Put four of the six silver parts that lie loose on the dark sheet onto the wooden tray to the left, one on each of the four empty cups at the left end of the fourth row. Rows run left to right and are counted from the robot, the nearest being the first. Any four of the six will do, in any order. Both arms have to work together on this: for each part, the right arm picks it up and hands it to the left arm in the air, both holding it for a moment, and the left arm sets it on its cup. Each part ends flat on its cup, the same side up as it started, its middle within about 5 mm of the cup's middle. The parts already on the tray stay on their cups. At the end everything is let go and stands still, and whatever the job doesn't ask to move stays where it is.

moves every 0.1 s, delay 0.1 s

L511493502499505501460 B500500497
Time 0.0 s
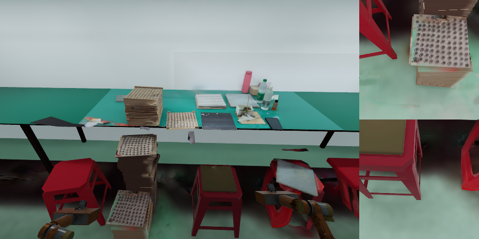C532 R610701386502573568600498499084e612654252 L387712372501573568600500498084e382654238 E500532

L522485506499510501460
L531478509499514502460
L537474511499516502460
L539473511498517502468e478495528
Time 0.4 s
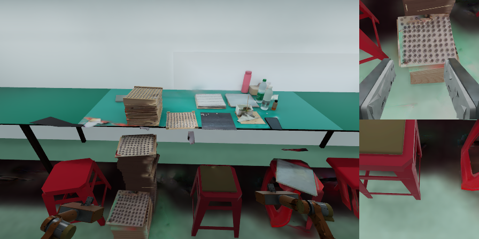C532 R610701386502573568600498499084e612654252 L399706373511575565598502481023e377653242 E500532

L539473511498517502486e480494532
L537472512499517503500
L538472512499517502500
L540471513499517502500
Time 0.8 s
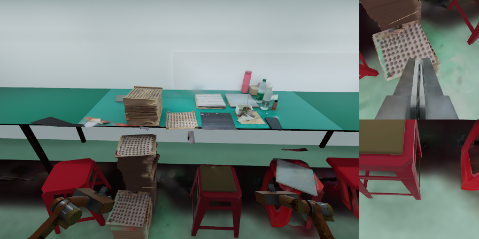C532 R610701386502573568600498499084e612654252 L417694376525578557590504456000e371651256 E500532

L539471513499517502500
L539471513498517502500
L539472514498517502500
L540470515499517502500
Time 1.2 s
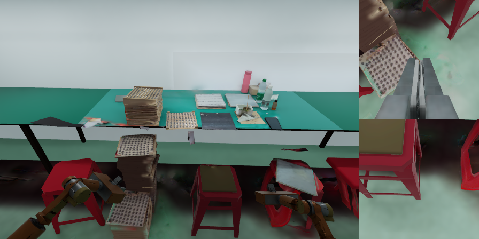C532 R610701386502573568600498499084e612654252 L434683380537581546574504433000e371647274 E500532

L540470514499516502500
L540470514499516502500
L540471514499517502500
L541470515499517502500
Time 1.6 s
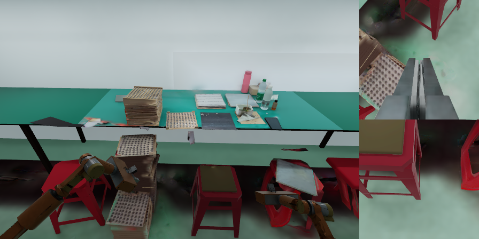C532 R610701386502573568600498499084e612654252 L452671384544583533554505416000e377639293 E500532

L541470515498517502500
L542470514498517502500
L541470514499516502500
L542469514499516501500
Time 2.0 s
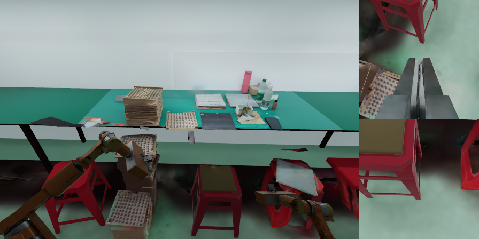C532 R610701386502573568600498499084e612654252 L467661388547586520533504406000e386629310 E500532

L542470513498517501500
L543470513498517502500
L544469514499516502500
L536474512499513501500
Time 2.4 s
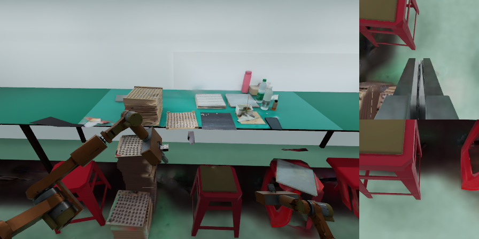C532 R610701386502573568600498499084e612654252 L487649393547588502504501400000e404611326 E500532

L527479510499510501500
L515487506500505500500
L505494504
L500499502
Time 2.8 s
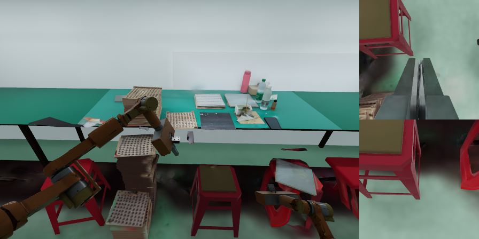C532 R610701386502573568600498499084e612654252 L497642395547588495491500400000e415598332 E500532

L499499502
L500499502
L500499503
L499500502
hold
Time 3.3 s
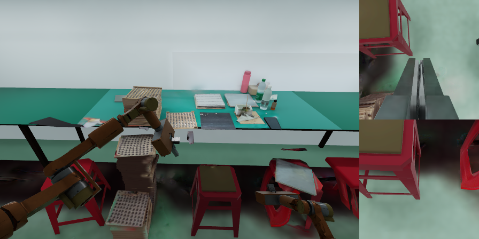C532 R610701386502573568600498499084e612654252 L497642395546588495491499400000e415598332 E500532

hold
R489493505502495501460
R478486510504491502460
R470480514505487503460
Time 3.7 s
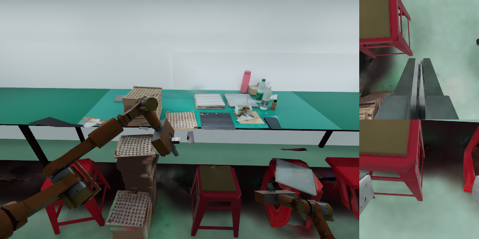C532 R608700387499573569600499502064e613653252 L497642395546588495491499400000e415598332 E500532

R464475517506484503473
R463474519506484503490
R462475518506485503500
R461473518507484504500
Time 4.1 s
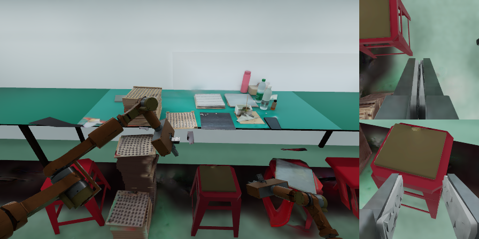C532 R593690394480566572597502524024e619652258 L497642395546588495491499400000e415598332 E500532

R462473518507484504500
R463474518506484503500
R463474518506484503500
R463473518507484504500
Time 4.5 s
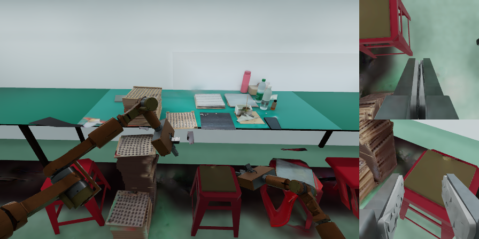C532 R574677403457556571586503550023e623649269 L497642395546588495491499400000e415598332 E500532

R462473518507484504500
R462473519506484504500
R462473518506484503500
R469478515505488503500
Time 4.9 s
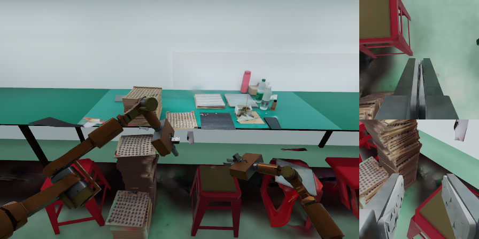C532 R558666410437547562571501570023e622645282 L497642395546588495491499400000e415598332 E500532

R477483512504491503500
R488490506502495501500
R497497502
hold
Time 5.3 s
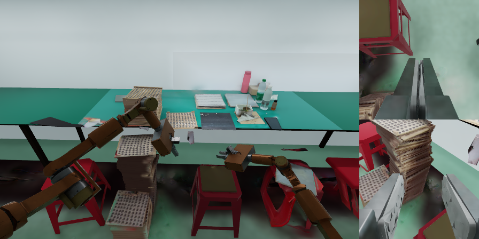C532 R551659415430542557563499578023e619641291 L497642395546588495491499400000e415598332 E500532

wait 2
B505499501
B510498500
B514498500
B518497500
B519497500
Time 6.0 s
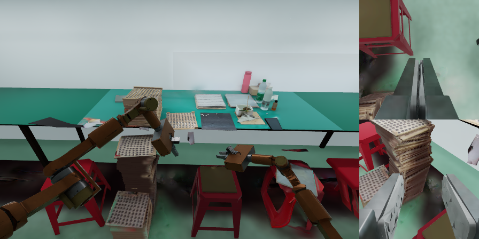C532 R551660415430542557563499578023e619641292 L497642396546588495491499400000e415598333 E500532

B519496500
B519496500
B519496500
B519496500
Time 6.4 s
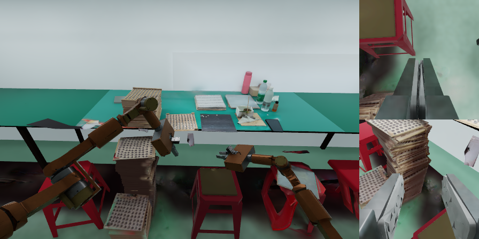C533 R551661412430542557562499578023e620642288 L497643392546588495492499400000e416600328 E500532

B519496500
B519496500
B519496500
B519496500
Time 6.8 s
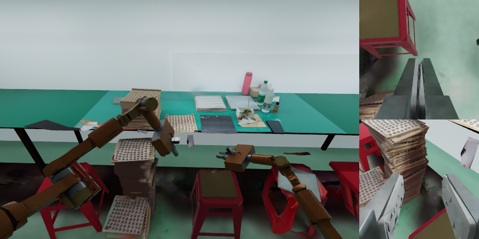C532 R548661415430542557563499578023e616643291 L494644395546588495491499400000e413600332 E500532

B519496500
B519496500
B520496500
B520497500
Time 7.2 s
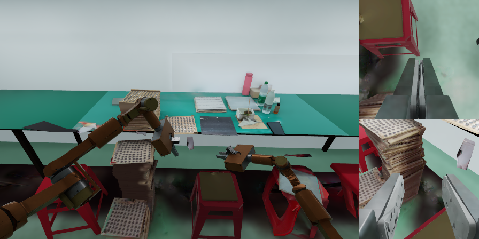C533 R550659412429542557562499578023e619640289 L496641392547588496492499400000e415598328 E500532

B520497500
B519497500
B519496500
B519496500
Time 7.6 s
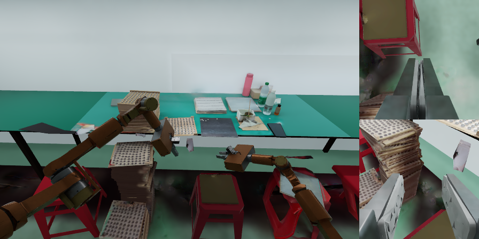C532 R549658418431542558564499577023e615639293 L495640399546588495490499401000e413597337 E500532

B519496500
B519496500
B519496500
B519496500
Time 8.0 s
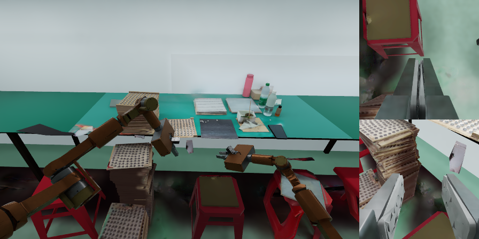C533 R551657417430542557563499578023e620639294 L498640397546588495491499400000e416596334 E500532

B519496500
B519496500
B519496500
B519496500
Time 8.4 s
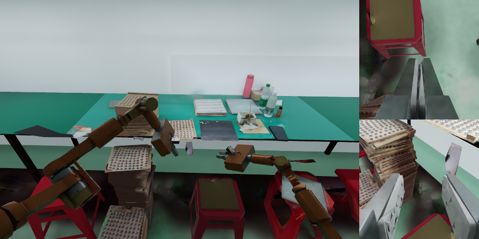C532 R552663420429542557562499578023e621644296 L499645400546588495492499400000e418602336 E500532

B519496500
B519496500
B519496500
B519497500
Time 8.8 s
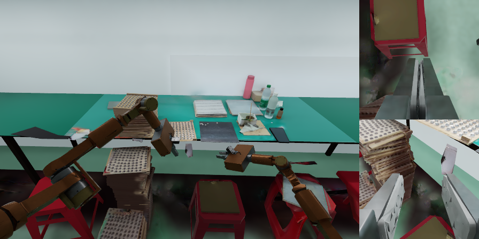C533 R555662418430542558563499577023e623643294 L501644399546588495491499400000e420600336 E500532

B519497500
B519497500
B519496500
B519496500
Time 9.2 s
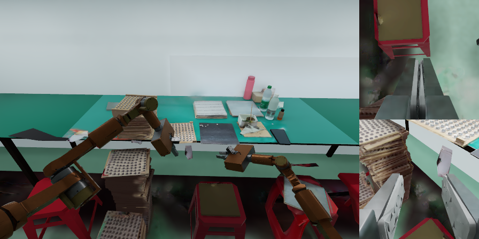C532 R552660415430542557563499578023e620641292 L498642395546588495491499400000e417598332 E500532

B520496500
B520496500
B520496500
B519496500
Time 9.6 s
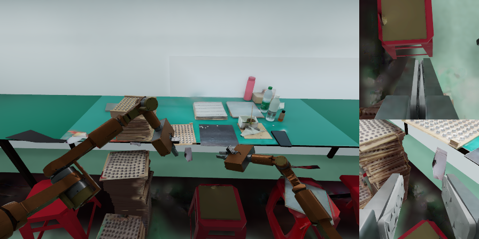C532 R552658415430542557563499578023e620639291 L498640395546588495491499400000e417597332 E500532

B519496500
B519496500
B519496500
B519496500
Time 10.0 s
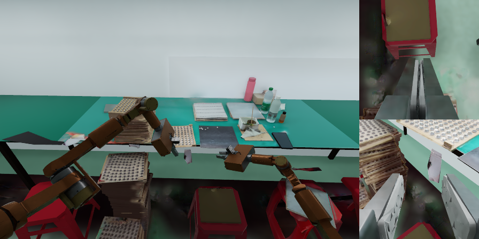C533 R549659412429542557562499578023e617640289 L495641392546588495492499400000e414598329 E500532

B519496500
B519496500
B519497500
B519497500
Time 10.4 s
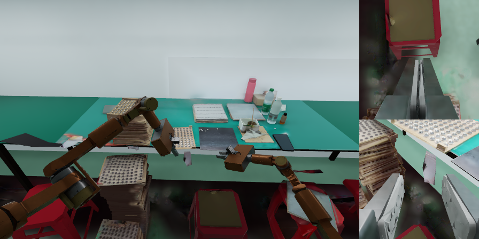C532 R549658417429542556562499579023e618639294 L495640396547588496492499400000e415597332 E500532

B519497500
B519496500
B519496500
B519496500
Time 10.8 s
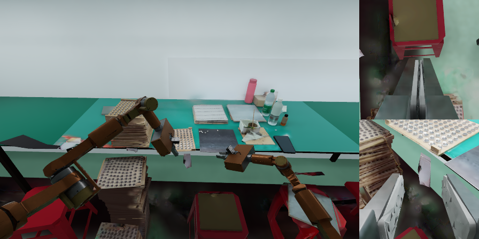C532 R551660417430542557563499578023e619641293 L497642397546588495491499400000e415598335 E500532

B519496500
B519496500
B519496500
B519496500
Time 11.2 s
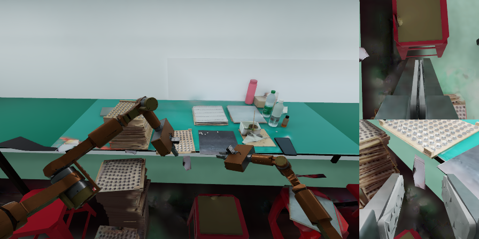C532 R551659418430542557563499578023e620640295 L498642399546588495491499400000e416598335 E500532

B519496500
B519496500
B519496500
B519496500
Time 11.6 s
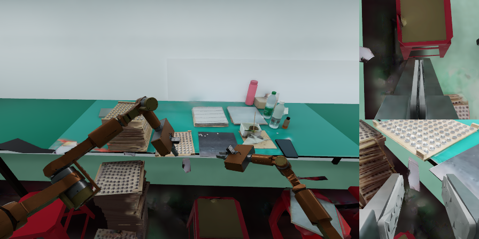C532 R551658414430542557563499578023e619639290 L497641395546588495491499400000e416597332 E500532

B519496500
B519496500
B520497500
B520497500
